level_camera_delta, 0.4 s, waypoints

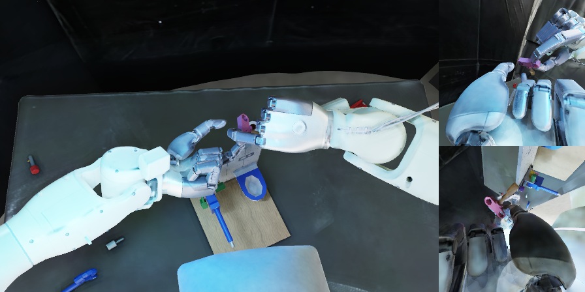R 46 666 256, -57 77 29, 76 63 -17, 16, tips -39 -84 195, -37 -106 195, -20 -77 98, -1 -80 91, 17 -86 81. L 21 694 275, 66 -39 64, 75 44 -50, 30, tips -47 79 196, -45 116 196, -20 75 101, 1 78 94, 18 84 83. Camera 1037, 0 94 33, 100 0 0

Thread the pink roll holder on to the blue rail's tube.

R537491508464522509484t500500500m500500500r500500500 L500500500500500500503t500500500i500499500r500500500
